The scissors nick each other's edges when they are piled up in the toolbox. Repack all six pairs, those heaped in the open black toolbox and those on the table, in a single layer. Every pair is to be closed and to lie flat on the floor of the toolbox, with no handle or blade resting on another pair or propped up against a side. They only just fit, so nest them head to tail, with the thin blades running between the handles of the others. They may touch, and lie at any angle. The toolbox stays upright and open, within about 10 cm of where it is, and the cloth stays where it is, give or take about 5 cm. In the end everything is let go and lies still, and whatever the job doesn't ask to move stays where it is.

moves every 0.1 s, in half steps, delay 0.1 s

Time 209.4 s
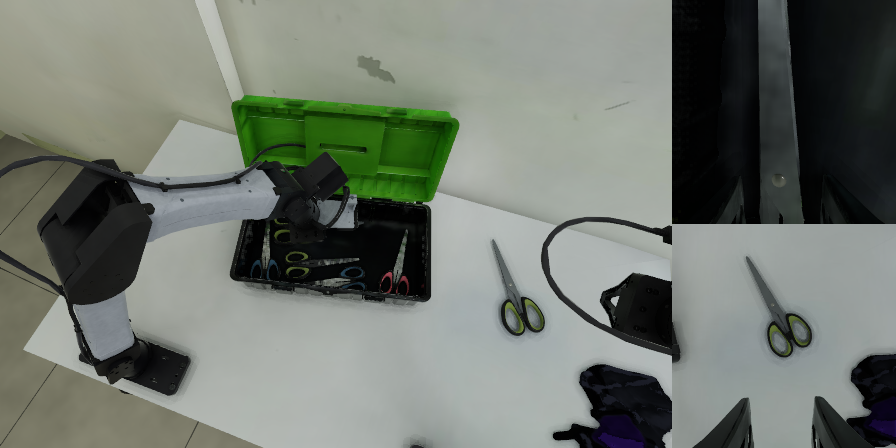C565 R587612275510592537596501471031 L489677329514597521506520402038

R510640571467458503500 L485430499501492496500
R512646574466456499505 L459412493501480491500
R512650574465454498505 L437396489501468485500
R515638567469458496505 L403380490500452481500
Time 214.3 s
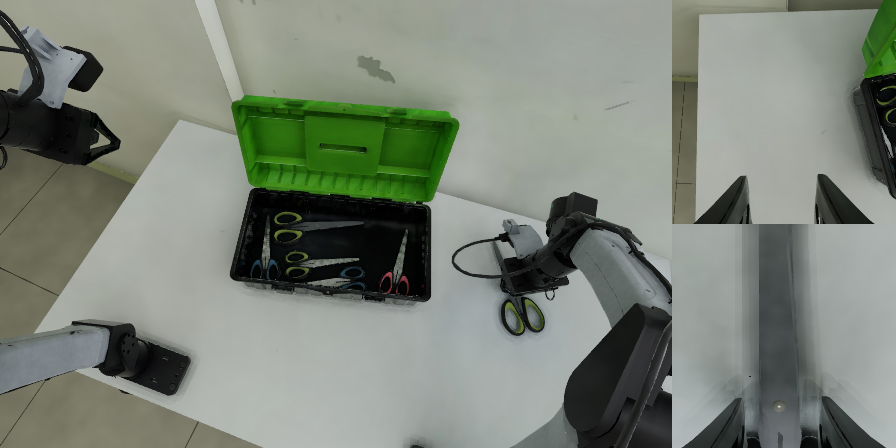C565 R591678296500600500599500516038 L418602330515586548595501468032

R499510496
R499510496
R499508496
R499508496
R499508496
R499506496
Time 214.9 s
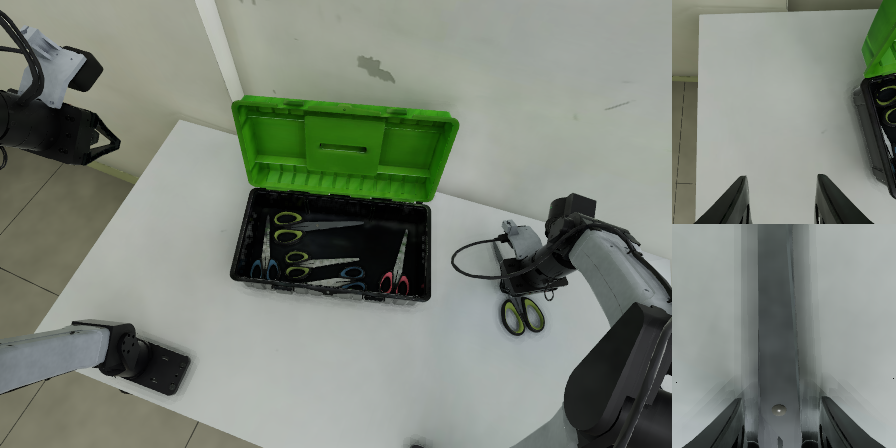C565 R590679295500600499599500516038 L418602330515586548595501468032

hold
hold
hold
hold
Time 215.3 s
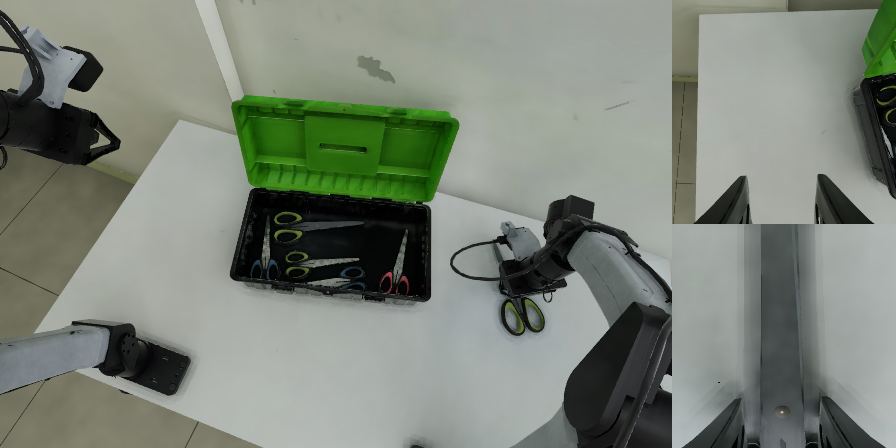C565 R590679295500600499599500516038 L418602330515586548595501468032

R500500500500500500463
R500500500500500500463
R500500500500500500481
R500500500500500500481
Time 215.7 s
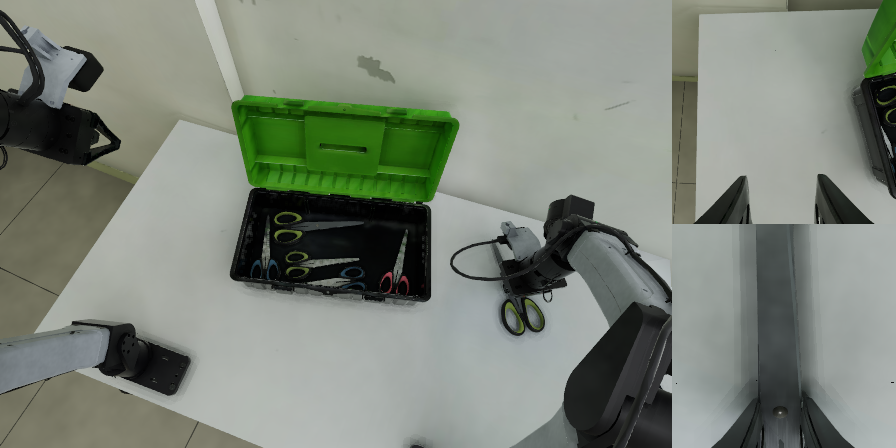C565 R590679295500600499599500516020 L418602330515586548595501468032

R498500501500500500481
R500480500
R500462500
R491432505504496501490
R482402509506492500490
R455370518513476502490
R432348524520464502490
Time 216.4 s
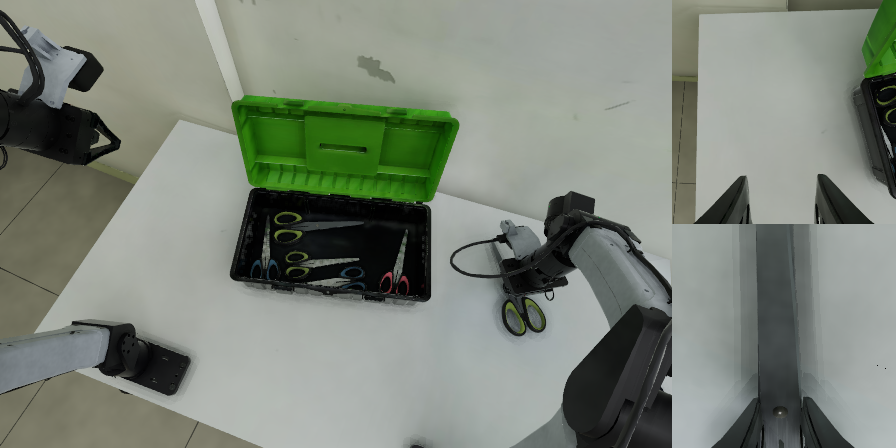C565 R588673295500600498598501519020 L418602330515586548595501468032

R401348527520450503490
R377360525518440504490
R360392524510434503490
R354414524505430502490
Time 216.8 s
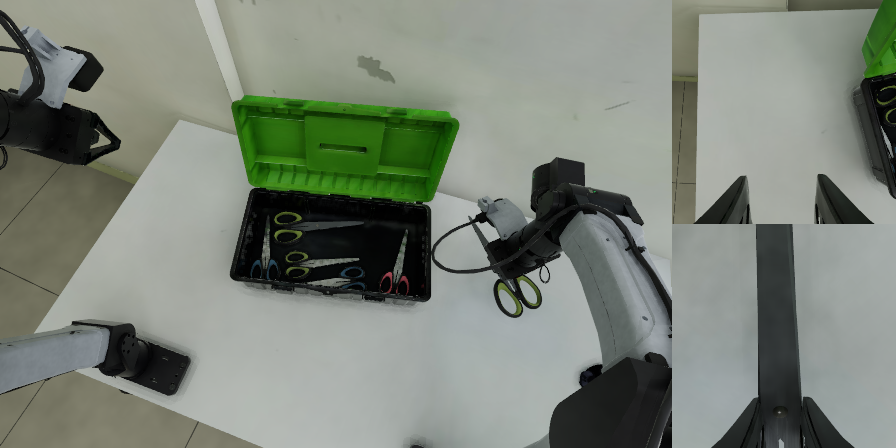C565 R570655301500600506589497546020 L418602330515586548595501468032

R351438528501430497490
R351456529498432494490
R353480529492432488490
R356494526487434481490
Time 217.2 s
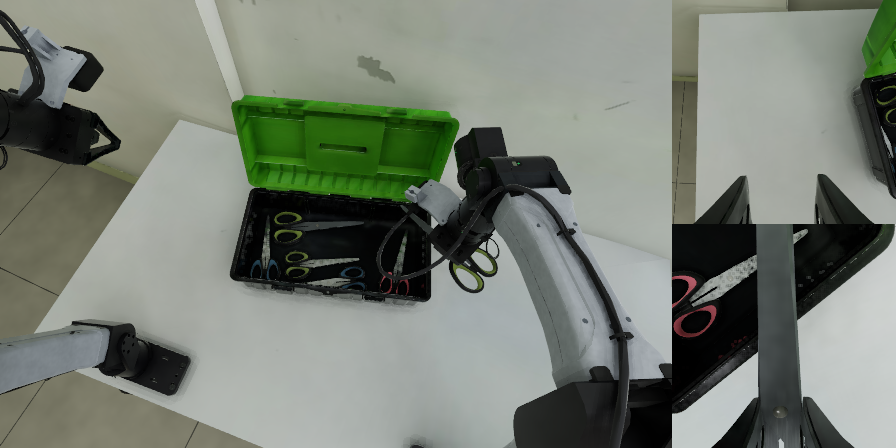C565 R542648308499600507564496577020 L418602330515586548595501468032

R366504524488434479490
R374508521488434479490
R399522519490438484490
R418536521492442490490
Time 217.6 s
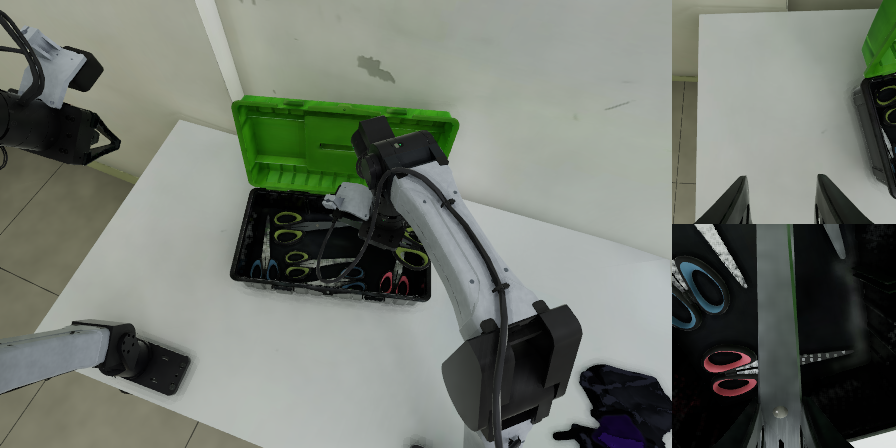C565 R517652314506600503532495594020 L418602330515586548595501468032

R447560519491446499490
R461574522493450505490
R478574527496458512490
R482570528499466515490
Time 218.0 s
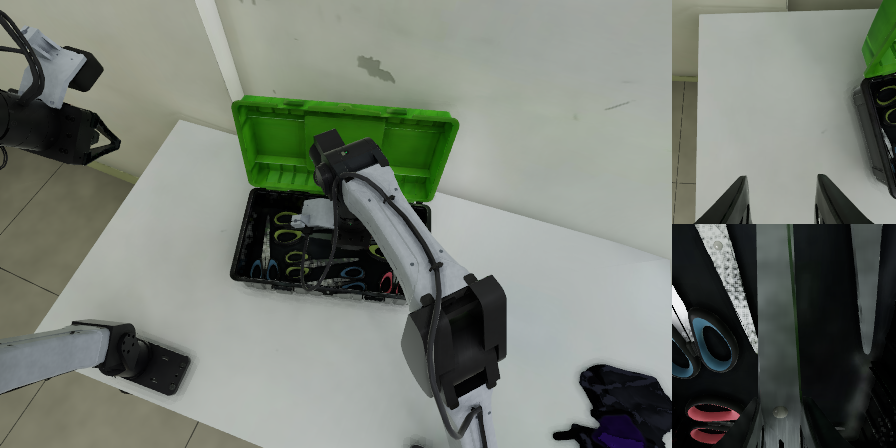C565 R509665316507600499508500600020 L418602330515586548595501468032

R488554521500476513490
R493538517502486512490
R496522514503492509490
R500512511501496508490
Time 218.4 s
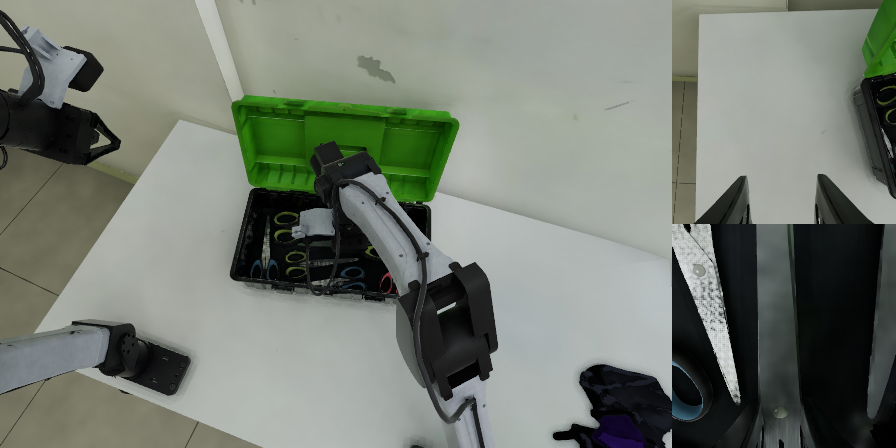C565 R507673317503600499498501600020 L418602330515586548595501468032

R500500511502498506490
R499494509
R500494506
R502494506
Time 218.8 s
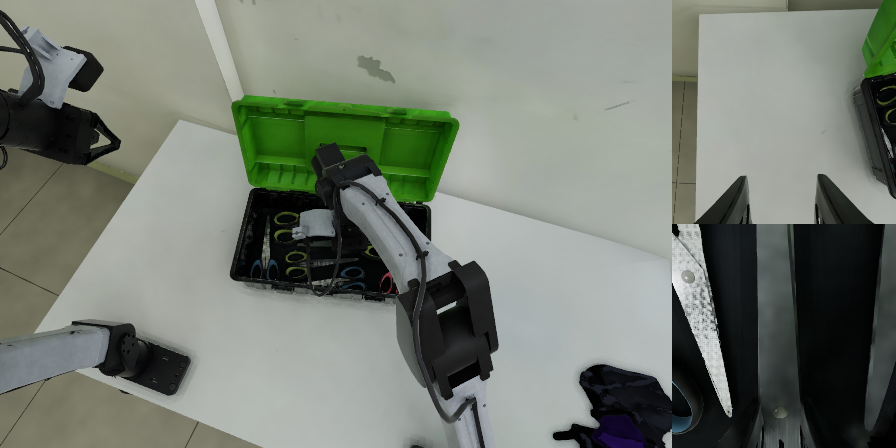C565 R507674318502600499498501600020 L418602330515586548595501468032

R502494506
R502494506
R500494506
R500494506
R499494503
R499494498
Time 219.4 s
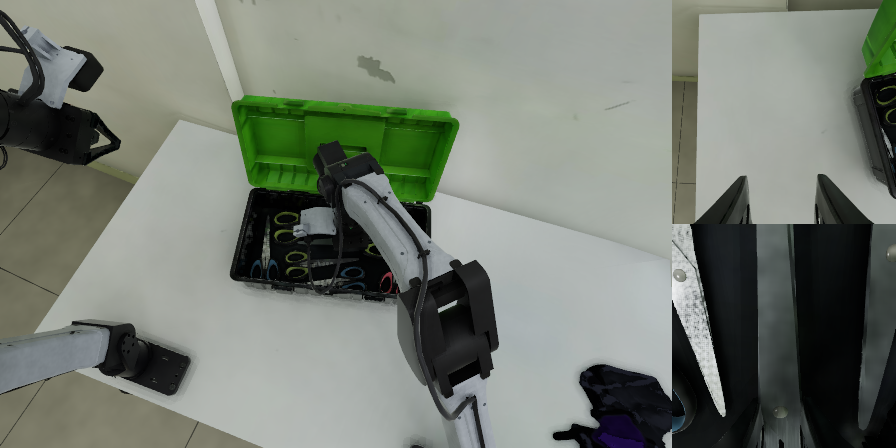C565 R507673319501600500498500600020 L418602330515586548595501468032

R501496496
R501496497
hold
hold
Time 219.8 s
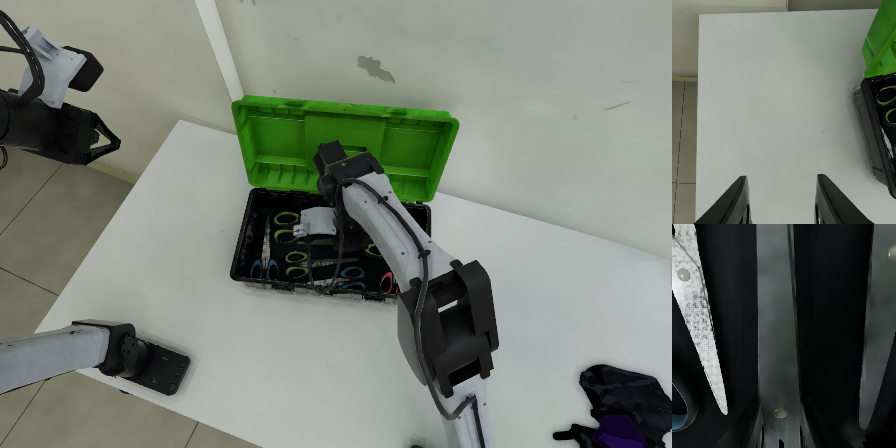C565 R507673318501600499498501600020 L418602330515586548595501468032

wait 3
R503512501
R505524502
R505532502
R504540501
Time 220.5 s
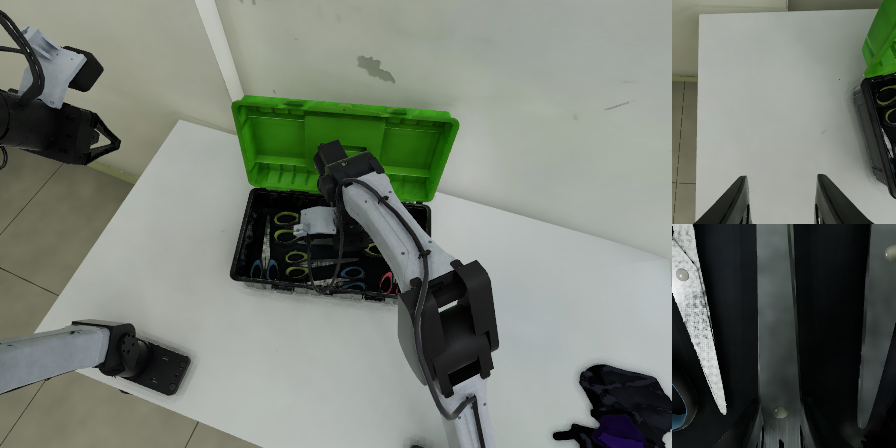C565 R508674319501600500498500600020 L418602330515586548595501468032

R504536499
R502532499
R500524500
R500518500
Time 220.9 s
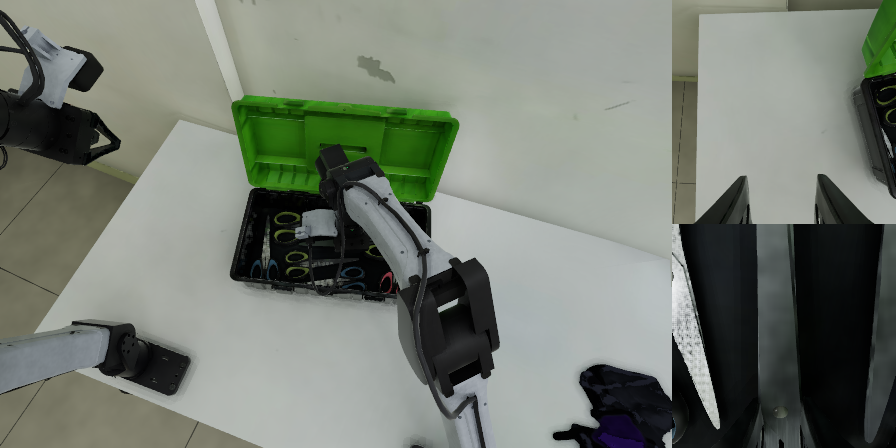C565 R508676319500600500498500600020 L418602330515586548595501468032

R499516498
R501516497
R499514498
R499514498
R499514498
R499514498
R501510497
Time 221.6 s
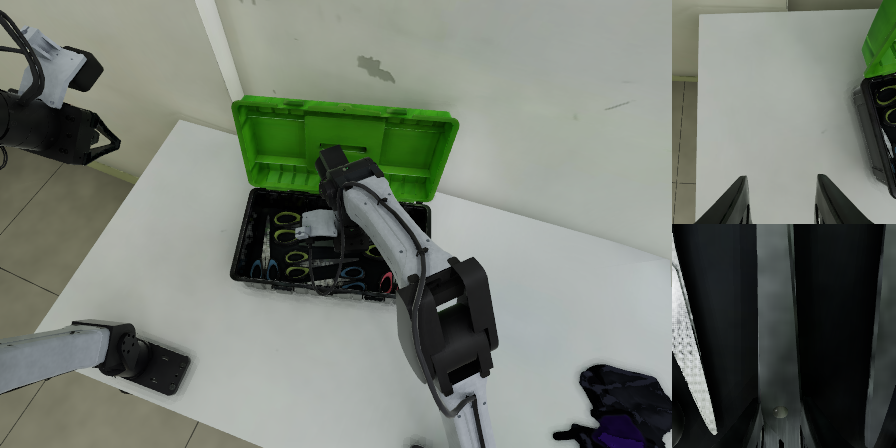C565 R508677319501600500498500600020 L418602330515586548595501468032

R501508497
R501504497
hold
hold
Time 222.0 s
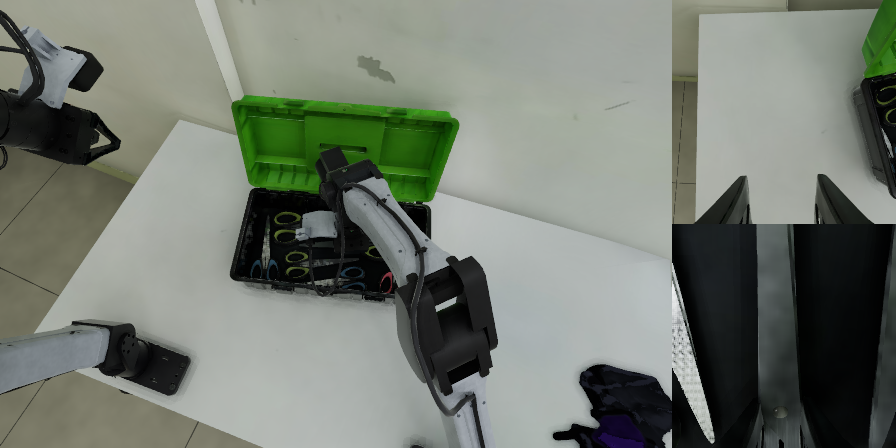C565 R508678319501600500498500600020 L418602330515586548595501468032

hold
hold
R500500500500500500519
R500500500500500500519
R500500500500500500517
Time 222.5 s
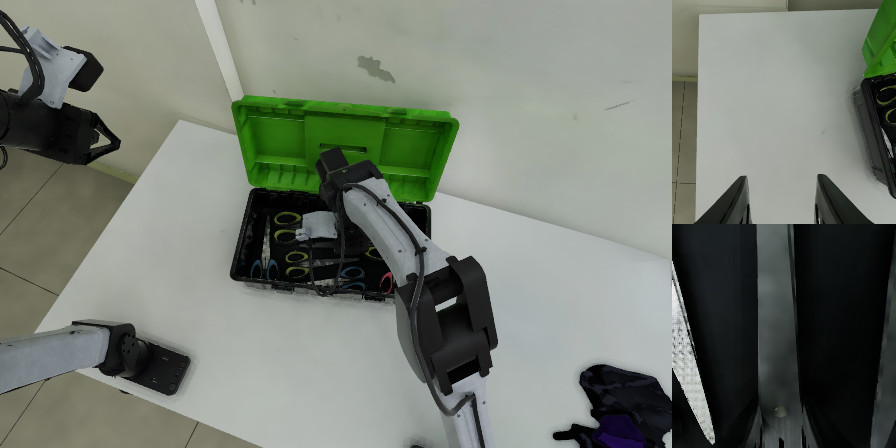C565 R508678319501600500498501600037 L418602330515586548595501468032

hold
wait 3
R500480500
R500458500
R501440496501510504500
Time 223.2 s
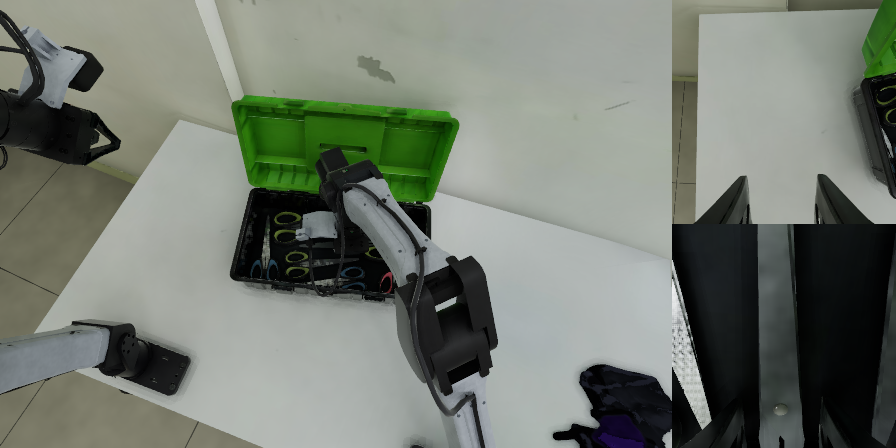C565 R508678318501600499498501600038 L418602330515586548595501468032

R497426492501520508500
R494408472502548518507
R491380463506574528507
R488352453515596535509
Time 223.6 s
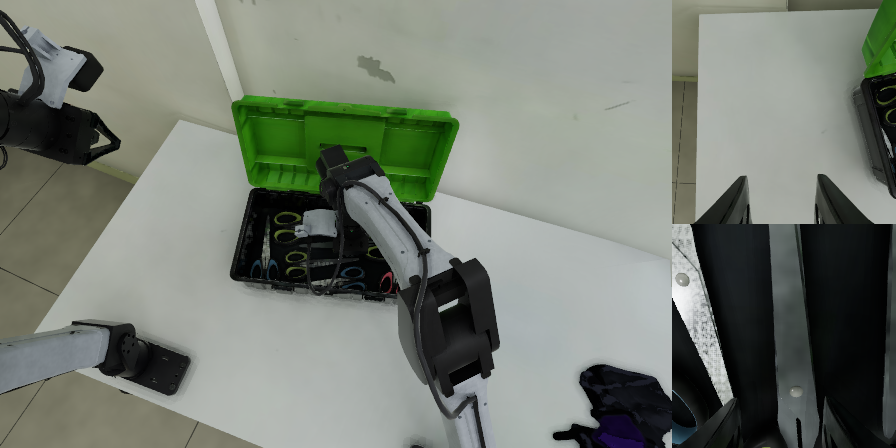C565 R508672314498600496513504599045 L418602330515586548595501468032

R482342455520610538506
R478348457524616538510
R478358461528620537507
R477368464531616534507
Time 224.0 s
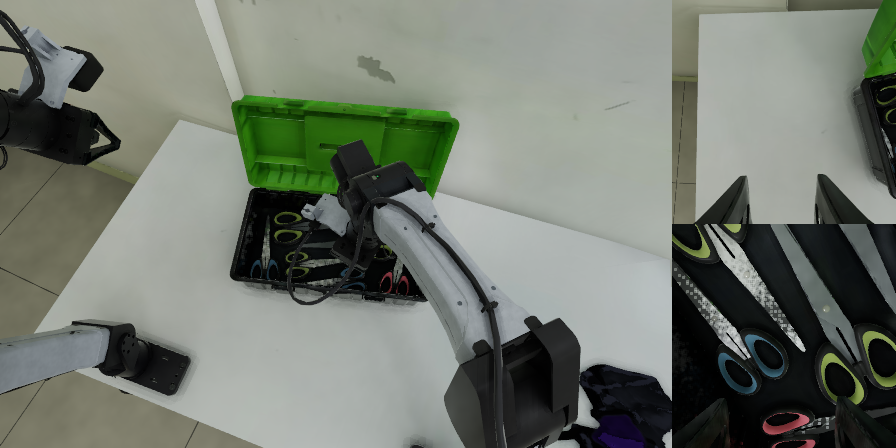C565 R509651304485598510562501579057 L418602330515586548595501468032

R474372469533612528500
R480386480531598523500
R492402488530588519500
R501428497524568513500
